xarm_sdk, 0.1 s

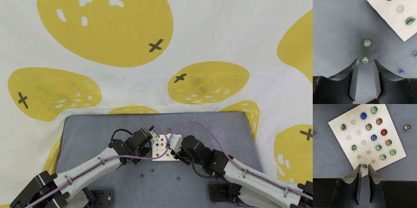R 172 -83 50, 32 55 -77, 87 -49 2, 12. L 178 103 31, 20 -23 -95, -76 -65 0, 30. Camera 66 26 851, 41 -3 -91, -5 -100 1
right.set_servo_cartesian([172.0, -83.3, 49.7, 178.7, -39.7, 61.6])
right.set_gripper_position(117)
left.set_servo_cartesian([177.8, 103.3, 30.5, 179.9, -17.7, -49.4])
left.set_gripper_position(289)

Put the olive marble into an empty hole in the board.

right.set_servo_cartesian([167.6, -88.0, 36.3, 179.3, -36.8, 61.2])
right.set_gripper_position(50)
left.set_servo_cartesian([175.8, 106.2, 22.7, 179.8, -15.5, -49.4])
left.set_gripper_position(290)
